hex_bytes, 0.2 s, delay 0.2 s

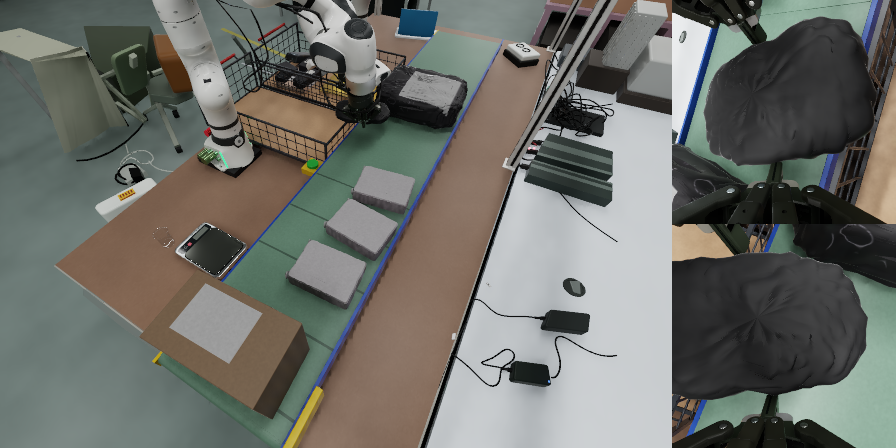R 87 643 916, 16 95 27, 98 -12 -15, 0. L 80 637 1070, 44 78 -43, -83 54 14, 0. Camera 872, -1 80 60, 100 1 0

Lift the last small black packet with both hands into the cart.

9AE61E84180681B858FFF6CC9696667BF80E841FFE
